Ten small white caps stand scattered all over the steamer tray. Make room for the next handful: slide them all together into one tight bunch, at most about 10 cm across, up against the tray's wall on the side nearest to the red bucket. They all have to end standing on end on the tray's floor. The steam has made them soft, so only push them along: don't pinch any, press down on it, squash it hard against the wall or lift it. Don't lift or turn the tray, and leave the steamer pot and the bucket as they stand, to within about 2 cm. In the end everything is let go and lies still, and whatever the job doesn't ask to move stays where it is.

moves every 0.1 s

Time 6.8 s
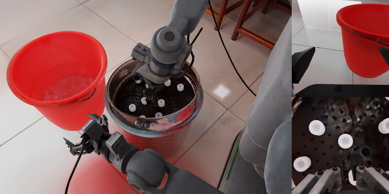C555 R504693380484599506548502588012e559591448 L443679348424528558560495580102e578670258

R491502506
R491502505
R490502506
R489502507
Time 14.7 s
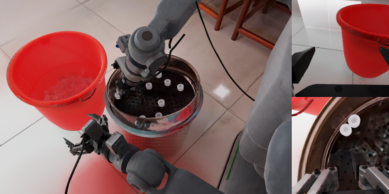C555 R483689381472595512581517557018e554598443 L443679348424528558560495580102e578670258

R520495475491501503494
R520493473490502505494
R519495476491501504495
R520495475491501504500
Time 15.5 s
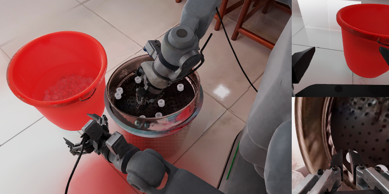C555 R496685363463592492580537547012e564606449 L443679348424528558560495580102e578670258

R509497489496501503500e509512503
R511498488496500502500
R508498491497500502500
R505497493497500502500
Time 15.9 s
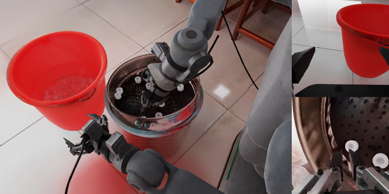C555 R499685359460591487579541544012e567609450 L443679348424528558560495580102e578670258

R505498494
R504498495498500501500
R504498494497500502500
R505498494498501502500
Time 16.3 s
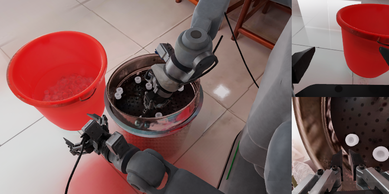C555 R501684357458589485579544542012e568610450 L443679348424528558560495580102e578670258

R504499497
R502499498
hold
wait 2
R501514500
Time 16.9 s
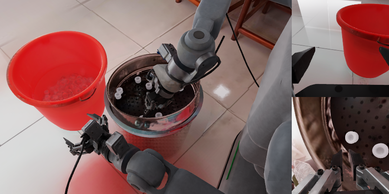C555 R501684356457589484579545542012e569611450 L443679348424528558560495580102e578670258

R501527501
R502524502
R500512503
R498504503503500497500
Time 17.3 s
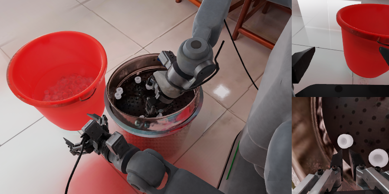C555 R502691356457589484579545542012e569612450 L443679348424528558560495580102e578670258

R498503505506499494500
R493500506506499495500
R492500507505500495500
R493501507504500495500
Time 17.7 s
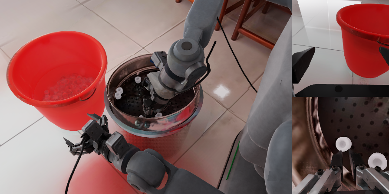C555 R501692358466594491582534546012e561609446 L443679348424528558560495580102e578670258

R492500507504499496500e491499494
R493500508505500497500e490499493
R493501506505500497500
R493501506505500496500
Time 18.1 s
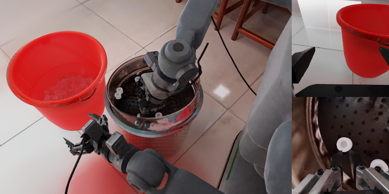C555 R499692361472596497583526549012e557607443 L443679348424528558560495580102e578670258

R493501508505500496500
R493501508504499496500
R493501507504499496500
R493501507503500497500
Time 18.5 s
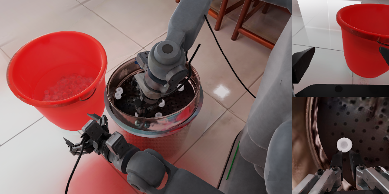C555 R498693363477597502584519551012e553605441 L443679348424528558560495580102e578670258

R493501507502500497500
R494501508
R493500507502500499500
R494500507
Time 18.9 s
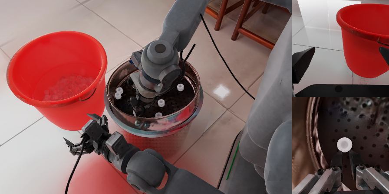C555 R496693365480598505584515552012e551604440 L443679348424528558560495580102e578670258

R494501507502500499500
R495501508502500498500
R494501507503500498500
R493501508502500498500
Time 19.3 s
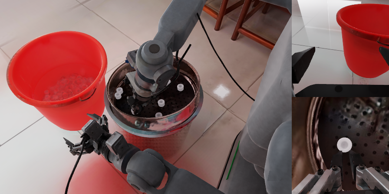C555 R494694368482598507584511552012e550603439 L443679348424528558560495580102e578670258

R493501508
R492501510501500499500
R492500510
R492500509501500499500
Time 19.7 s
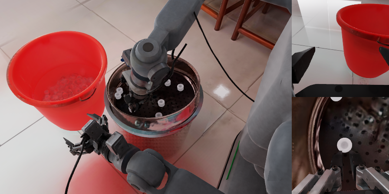C555 R492694371484598508584509553012e550603438 L443679348424528558560495580102e578670258

R492501509
R492501510
R492501509500500499500
R492501510
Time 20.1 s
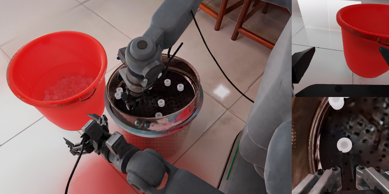C555 R489695374485599509584508554012e550603439 L443679348424528558560495580102e578670258

R491500510
R492500510
R492501510501500499500
R492501510
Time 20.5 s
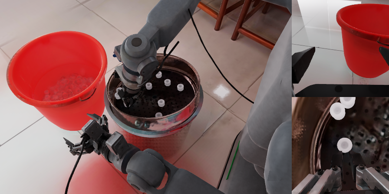C555 R487696377486599509584507554012e550602439 L443679348424528558560495580102e578670258

R491500510
R492501510
R492501511
R492501511
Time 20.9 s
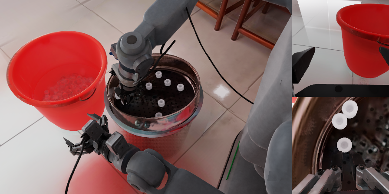C555 R484696381486599510584506554012e551602439 L443679348424528558560495580102e578670258

R492501511500501499500
R493501509
R493500507
R498498500500500500506
